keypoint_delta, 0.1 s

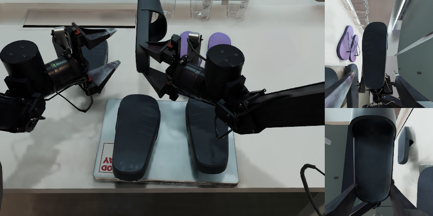R -36 462 494, -83 2 55, 0 100 -2, 63. L -101 459 515, 79 0 62, 0 -100 0, 88. Camera 674, 1 79 62, 100 -1 0

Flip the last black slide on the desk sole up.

R500499500501540500501459502 L510500501501498499500507499
